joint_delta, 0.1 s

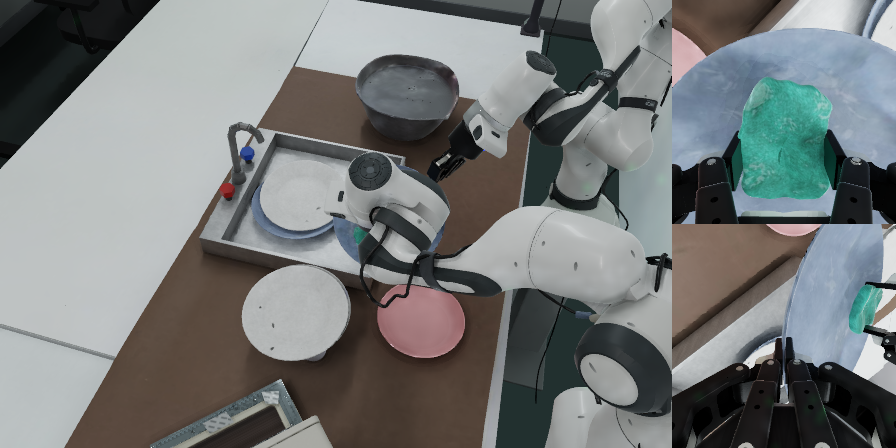R joints 49 -36 -9 -154 -22 151 -93, 365 -97 253, 46 30 -83, 36 80 49, 4. L joints 4 -8 -41 -122 -29 128 -67, 450 32 215, 3 -39 -92, 75 -60 28, 57. Camera 301 799 1192, 19 -60 -77, -96 -29 0

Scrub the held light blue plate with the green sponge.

R501509499506501501500496 L499515496512495507499460
